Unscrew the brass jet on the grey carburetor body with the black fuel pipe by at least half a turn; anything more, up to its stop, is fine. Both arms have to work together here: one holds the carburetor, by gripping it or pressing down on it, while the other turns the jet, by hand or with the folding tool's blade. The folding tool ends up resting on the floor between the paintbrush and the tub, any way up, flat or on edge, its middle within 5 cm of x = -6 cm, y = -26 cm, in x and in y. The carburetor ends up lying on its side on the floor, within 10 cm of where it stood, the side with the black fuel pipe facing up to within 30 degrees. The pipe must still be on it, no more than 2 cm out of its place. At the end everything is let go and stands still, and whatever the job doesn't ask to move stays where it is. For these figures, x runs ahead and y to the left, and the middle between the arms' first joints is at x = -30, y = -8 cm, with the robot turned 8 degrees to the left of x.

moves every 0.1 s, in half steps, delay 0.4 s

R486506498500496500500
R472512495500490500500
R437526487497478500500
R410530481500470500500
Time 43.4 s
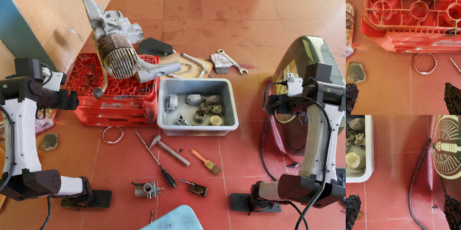C557 R600657359505589546600497495094 L399660364500587548600503495094

R385534473503462500494
R378538469503460500494
R377544463503458500493
R382548459503458500500
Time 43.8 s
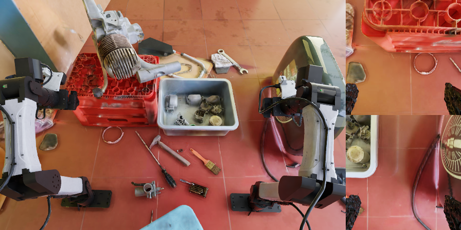C557 R591663358499591541600498507094 L399660364500587548600503495094

R390552448504458498495
R395552439506458500500
R405554429506460500495
R410556423504460501500
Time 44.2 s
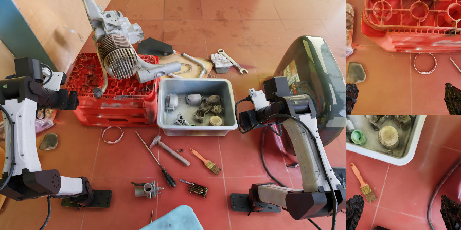C557 R569673350488593535594499535086 L399660364500587548600503495094

R423562416504462501495
R431566413506462503500
R445570409506464503495
R452572408507464504500
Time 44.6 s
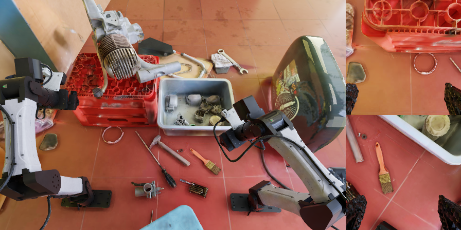C557 R550686335479594527577499564079 L399660364500587548600503495094

R461574410507466504495
R465574412507470504500
R469560429506476506500
R469548443504482507500
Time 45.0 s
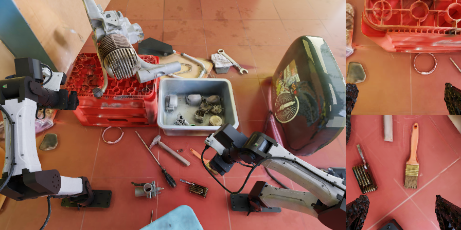C557 R542698319476595520559498581074 L399660364500587548600503495094

R472530465504492510500
R477522475506496508500
R484510490504502507500
R490504502504504504500
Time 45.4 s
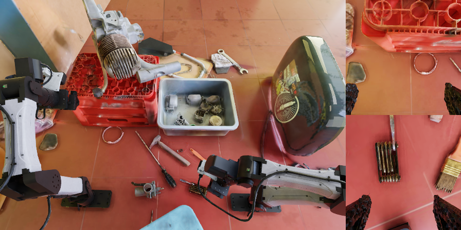C557 R538711303474596514540497592071 L399660364500587548600503495094

R493500507503506503500
R497500506504504501500
R500500506
R500500506
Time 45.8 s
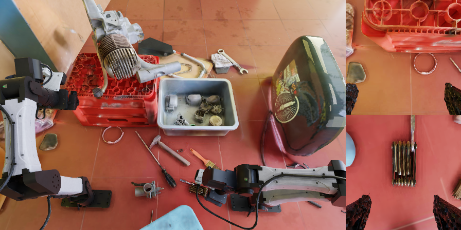C557 R536714299471595514536498593071 L399660364500587548600503495094

R502500504
hold
hold
hold
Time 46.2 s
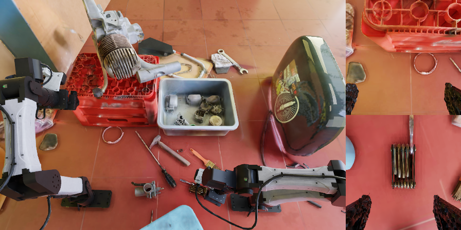C557 R536714300471594515537497593071 L399660364500587548600503495094

hold
hold
R489512503
R478524506499498501500
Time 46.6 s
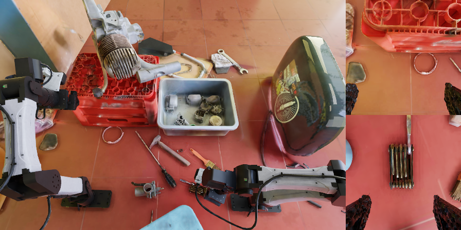C557 R536714300471594516538496592071 L399660364500587548600503495094

R461548512499496501500
R449566515499492501500
R452568512499492504500
R456558508497492509500
R463538504497492511500
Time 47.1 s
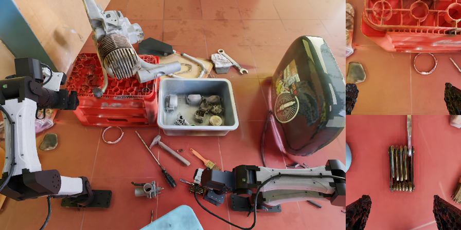C557 R534718301471594516538496592071 L399660364500587548600503495094

R470526502497494509500
R477514498496494507500
R484506496494496506500
R491504495494496503500
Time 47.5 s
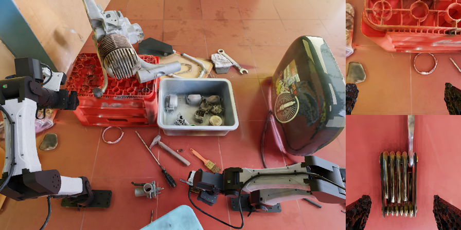C557 R530729303473595517536494593071 L399660364500587548600503495094

R497506494494496500500
R497506494494496500500
R500506494494496500500
R500506494496496499500
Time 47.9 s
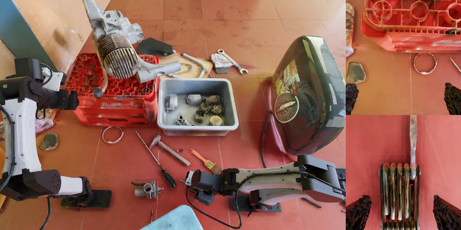C557 R528730303470594518536494593071 L399660364500587548600503495094

R501504496
hold
hold
hold
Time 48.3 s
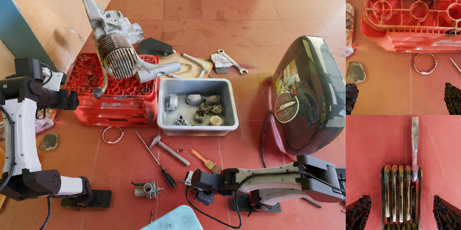C557 R528731303470594516535495593071 L399660364500587548600503495094

hold
R499498501500500500460
R499498501500500500460
R499498501500500500460
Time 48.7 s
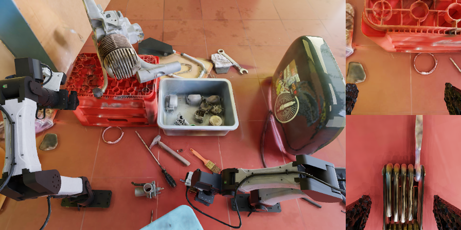C557 R528731303470594515534496594071 L399660364500587548600503495094

R500498500500500500461
R500498500500500500461
R500500500500500500461
R499484501 L511508488
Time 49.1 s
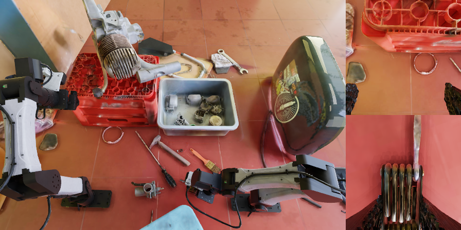C557 R528731303470594515534496594040 L399660364500587548600503495094

R500470503 L521516478501502499500
R506436517 L545534449503506500493
R512404531 L566534428511510500493
R530398564 L585538410513512498491
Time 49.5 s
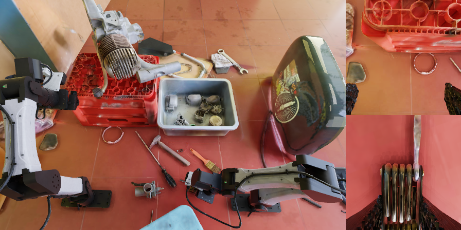C557 R528731303470594515534496594040 L399661363500588548600503495094

R556418589 L591542407513510495494
R585458603498492496490 L595554414503508491492
R590482600498486493490 L597562418491506489495
R574492590499478499490 L600564427478502485494
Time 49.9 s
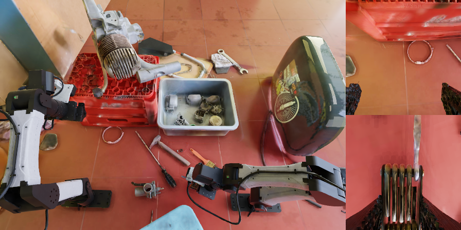C557 R530719311469594516539497592040 L412671350505589545599502485084

R560498588500474503490 L603568427470500482500
R540510574503472506490 L604568422457492484494
R526516563504472507490 L607568420447488489495
R505514547507476510490 L606564421436478497494
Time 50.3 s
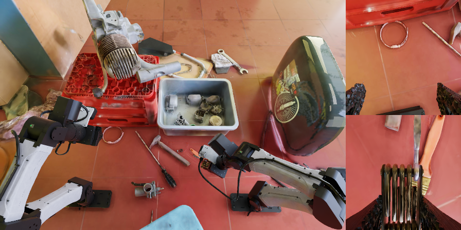C557 R546718328474595517546497589040 L428681336514591539596497471076

R492508540510480512490 L604562417428470503500
R485496530512486511490 L596550417424464510495
R481490520509490511490 L591534419422460512500
R482490510506492508490 L590518420425460512500
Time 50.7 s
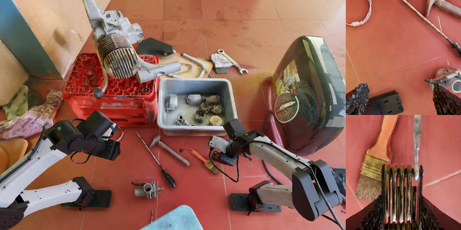C557 R555724337476596511540500592040 L445691323517597516595489469069

R485490507503496508490 L587514417427462513500
R486492506503496508490 L579514415432468513500
R486492506502498507490 L572512419438472513500
R489492506503498506490 L558504434456478508500
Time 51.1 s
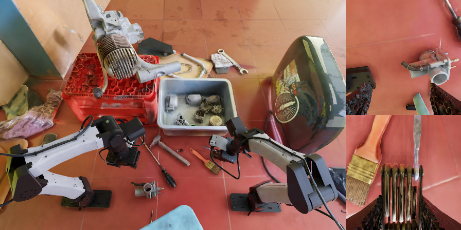C557 R555725340473595513536497593040 L460701313505598480599492488064

R493494504 L548500449470484502500
R494494506 L530490465482488499500
R496494504 L518486476487492499500
R497494503 L508486483489494500500
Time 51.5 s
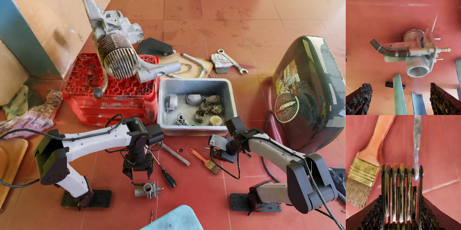C557 R554724340471595513535498594040 L470706303501589454600500502064

R497496503 L505486483490496502500
R499496504 L502486483490498502500
R499496504 L501486484492498503500
R499496504 L500488486492498503500
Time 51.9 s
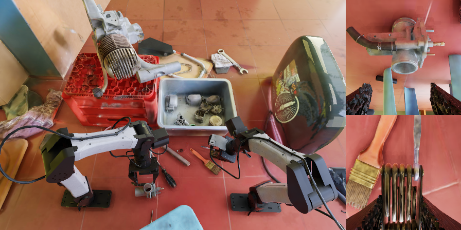C557 R554724341470595513535498594040 L474707300504587451600499506064

R500496503 L497490489493498504500
L493494490494500506500
L490496493497500506500
L490498496
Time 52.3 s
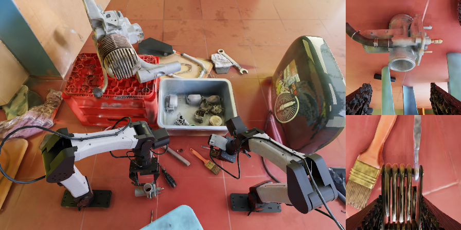C557 R553724341470594513535498594040 L475706299506586450600497507064

L493500499
L496500499
hold
hold
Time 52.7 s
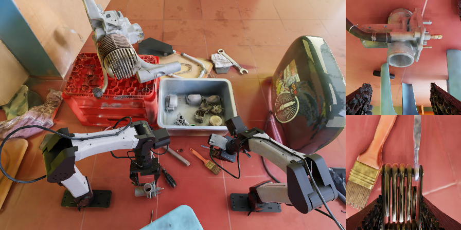C557 R553724341470594514535498594040 L475705298505585448600499507064

hold
R503512503 L501512499493498499494
R504524504 L503524497483498498494
R506536506 L506546494476496496495
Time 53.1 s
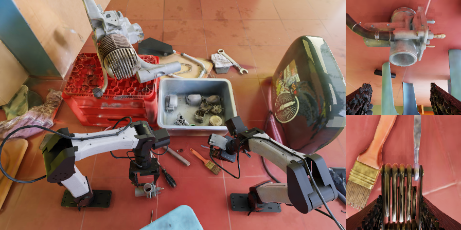C557 R553724341470594514535498594040 L475705298504585448600500507064

R510548501 L506564494473496496500
R513552493493500499490 L508562500483496492500
R512548487491500497490 L514548505493498487500
R508538486493500499490 L516530507498500484500
R507532484493500499490 L513520507498500487500
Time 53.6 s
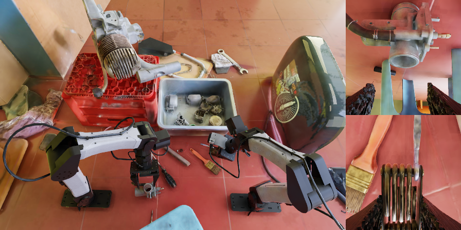C557 R553725344469594517535494594040 L474709296502580439599505509057

R508530480491500497490 L507518507498500490500
R509528479490500499490 L504516507500500492500
R509528476489500497490 L504516507498500493500
R509530476489500497490 L503516506498500493500
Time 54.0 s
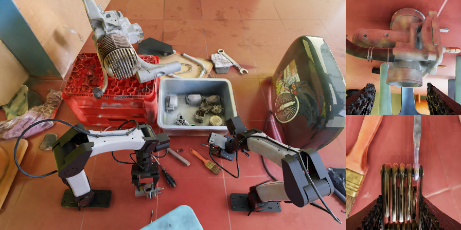C557 R553727345469593518535494594040 L475713296504577437599503510057

R507524479491500497490 L503512506
R504514487 L503508503
R501504496 L504502501
hold
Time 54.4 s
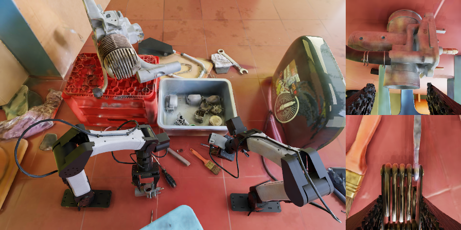C557 R554729344470594516535496594040 L475714297505577436599501510057

hold
hold
hold
R500500500500500500519 L497500500501500501460
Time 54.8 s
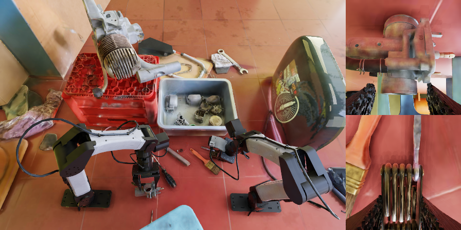C557 R554731343470594514535497594040 L476715297507577436600499510057

R500500500500500500519 L497500500501500501460
R500500500500500500518 L497500500501500501462
L499500501501500501468
L499500501501500501468
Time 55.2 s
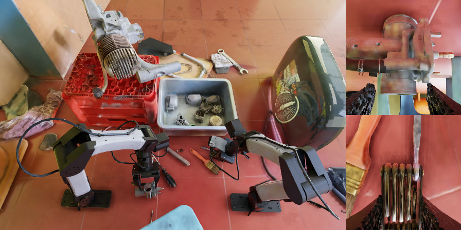C557 R554731342470594514535497594041 L476715297507577436600499510039

L499500501501500501468
R501484496 L497490503503502500490
R501466493 L494478506507502498490
R483428495497514506500 L486454514520504494490
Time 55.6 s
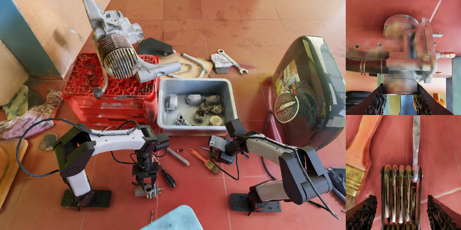C557 R554731343469594514535497594058 L476715297507577436600499510033

R465392499497528511500 L478432523532508489490
R422400512496560527493 L467426538552512480490
R394428513490588540493 L459428543562514473490
R378460506476606552491 L453450549570516470490
R372464519473618560495 L448478552573516473490
R373458517469620570493 L455496562577518471490
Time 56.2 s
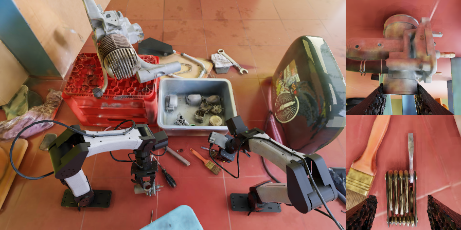C557 R549719344465591520543496590056 L474711300509584446600494507033

R373450514464618579500 L469496573583518465490
R376440503455612585494 L481492581588520460490
R375430497448606589500 L489484587591520457490
R381422483439596593494 L498478586585518457490
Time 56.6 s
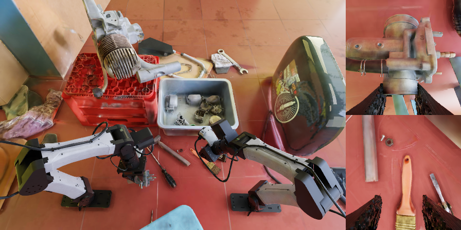C557 R527715339451584525577528557044 L462709305517596477598481493033

R388420473432588595495 L505472588581516458490
R393422467427578594494 L516466579567512464490
R392420466426572595500 L524460570559510467490
R392436489440560581500 L535454559545506473490
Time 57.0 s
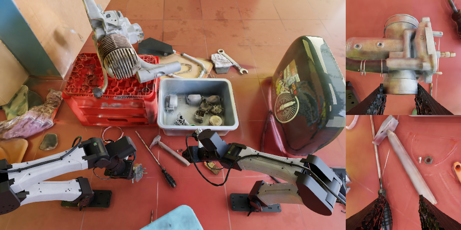C557 R511709333436571529577562516038 L454713310528596503594473478033

R393450511452552568500 L538452550538504475490
R413460533473540549500 L539450546531502477490
R426450540488528538500 L538452542528500477490
R444432535501520534500 L536452540526500478490
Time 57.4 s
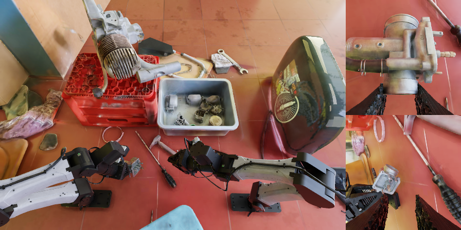C557 R495704323421555527547583470033 L451716315535592518590472467033

R460434528506516528500 L536452540525498477490
R475446523506514522500 L535456536524498478490
R478454520506512517500 L530462529518500481490
R481458517506510514500 L526470522514500486490
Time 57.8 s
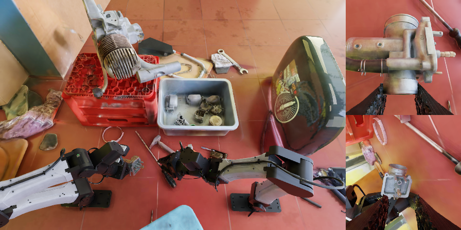C557 R486707325419550529534582453033 L451715316536591521590472465033

R481460517506510514500 L522476515508500488490
R483466515505508513500 L514482511505500491490
R489478509503506508500 L510486507503500494490
R496490504 L506488503
